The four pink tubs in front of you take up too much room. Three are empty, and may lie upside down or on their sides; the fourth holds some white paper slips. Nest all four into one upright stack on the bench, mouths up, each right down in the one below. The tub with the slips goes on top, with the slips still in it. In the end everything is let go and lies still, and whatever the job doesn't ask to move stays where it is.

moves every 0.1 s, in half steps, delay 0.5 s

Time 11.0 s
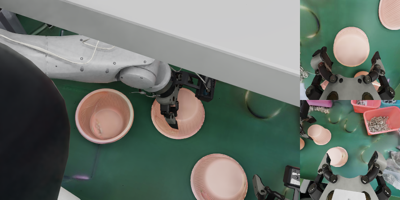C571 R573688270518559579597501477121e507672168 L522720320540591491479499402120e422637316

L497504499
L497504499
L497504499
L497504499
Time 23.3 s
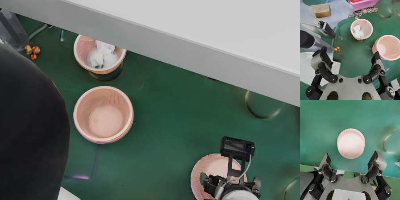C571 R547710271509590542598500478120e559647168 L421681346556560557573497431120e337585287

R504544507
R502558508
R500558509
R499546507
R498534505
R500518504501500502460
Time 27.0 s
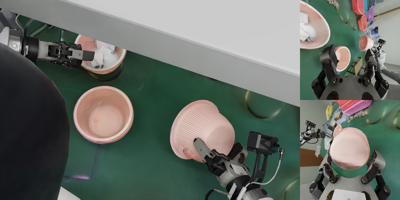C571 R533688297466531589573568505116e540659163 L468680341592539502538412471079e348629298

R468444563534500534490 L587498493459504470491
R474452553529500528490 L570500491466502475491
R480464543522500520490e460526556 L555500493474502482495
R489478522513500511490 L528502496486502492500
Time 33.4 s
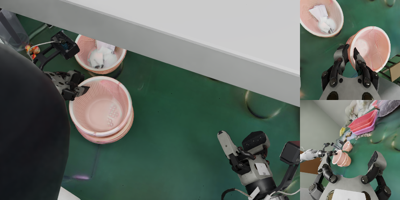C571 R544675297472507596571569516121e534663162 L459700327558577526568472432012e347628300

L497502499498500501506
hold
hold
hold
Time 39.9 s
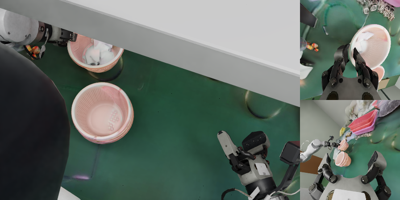C571 R544675297472507596571569516121e534663162 L449694364538586534592470473010e354631305

L529490407506548499491
L524502423504538498491
L518506440502528499491
L512500471502514499491
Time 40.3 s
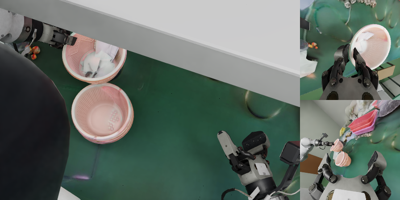C571 R544675297472507596571569516121e534663162 L455679346548585522578469446010e350625304

L508494493
L505492504
L505492504
L505492504
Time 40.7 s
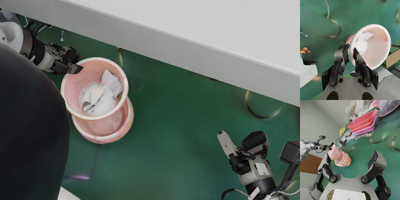C571 R544675297472507596571569516121e534663162 L459679331553584510561470427010e348623303

L503492505
L502492504
L502494504
hold
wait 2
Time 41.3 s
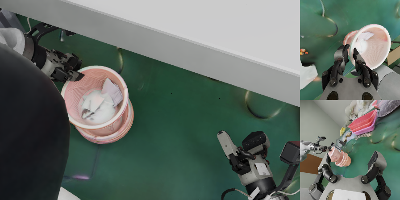C571 R544675297472507596571569516121e534663162 L459680328553584508558470424010e348623303

hold
L500520500
L500542500
L497566495497500504491
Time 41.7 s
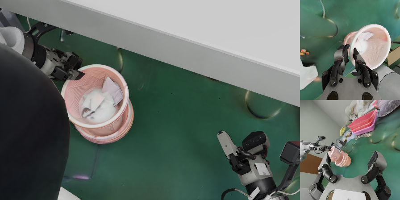C571 R544675297472507596571569516121e534663162 L460679328554584509558471424010e348623303

L498576492
L498570492
L498560492
L497546495
L497536495
L497522495499500503533
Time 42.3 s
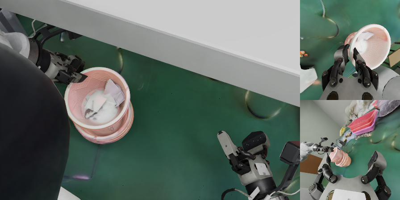C571 R544675297472507596571569516121e534663162 L460689329553584510558472424010e349626303

L497512495501500502533
L498506496501500502526
L497506495498500501507
L497506495
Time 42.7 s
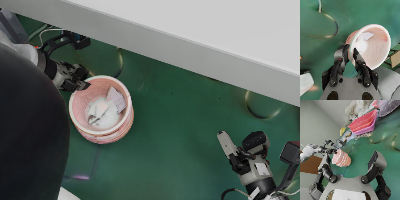C571 R544675297472507596571569516121e534663162 L460697329553584509558471424010e351630302

L497504495
L498504496
hold
hold
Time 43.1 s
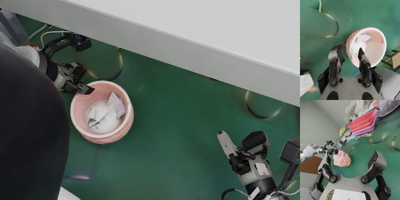C571 R544675297472507596571569516121e534663162 L460698329553584510559472424042e351631302

hold
hold
L500476500
L500452500
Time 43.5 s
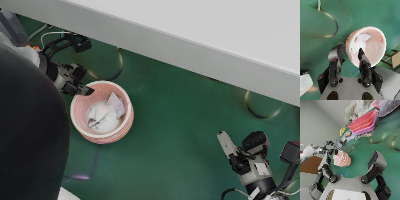C571 R544675297472507596571569516121e534663162 L460699328553585509559472424042e350630302

L487416514505500497500
L470400523508498498500
L437412539514496497500
L416430546516496496500
L397474549515494499507
L397502549516492496507
L413524536511492499506
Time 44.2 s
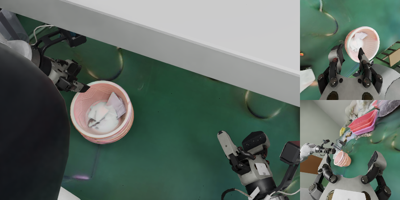C571 R544675297472507596571569516121e534663162 L456686329552585509559472425042e346621300

L430530527505494502500
L466516512
L485506506
hold
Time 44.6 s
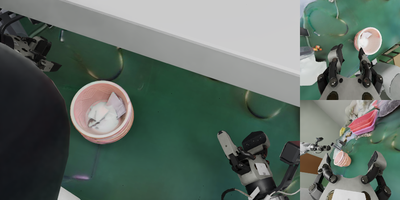C571 R544675297472507596571569516121e534663162 L439678338556580521560478423048e338603293

hold
hold
hold
hold
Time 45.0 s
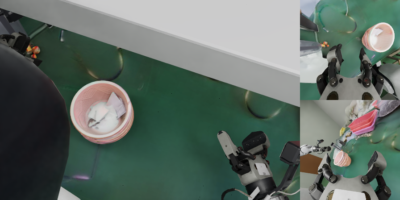C571 R544675297472507596571569516121e534663162 L430682342555580524562480425050e336595289

hold
hold
hold
hold
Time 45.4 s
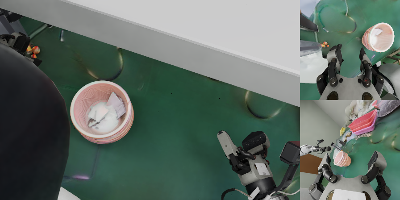C571 R544675297472507596571569516121e534663162 L430682342555580524562480425050e336595289

hold
hold
hold
hold
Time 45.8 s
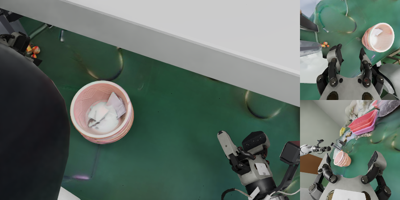C571 R544675297472507596571569516121e534663162 L430682342555580524562480424050e336594289

done
